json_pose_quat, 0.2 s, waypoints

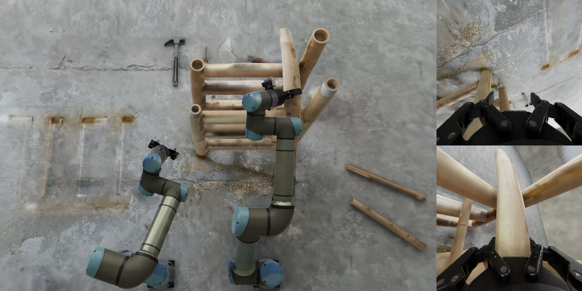R 760 -353 586, 41 -69 -60, -5 -67 74, 77. L 607 238 307, 53 -8 -84, 41 89 17, 88. Camera 2 3 2158, 31 -1 -95, 0 -100 1
{"right": {"position": [0.760, -0.353, 0.586], "rotation": [0.402, 0.891, 0.065, 0.201], "gripper": 0.077}, "left": {"position": [0.607, 0.238, 0.307], "rotation": [0.281, 0.230, 0.931, 0.024], "gripper": 0.088}}

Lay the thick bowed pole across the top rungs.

{"right": {"rotation": [0.401, 0.891, 0.066, 0.200], "gripper": 0.036}}
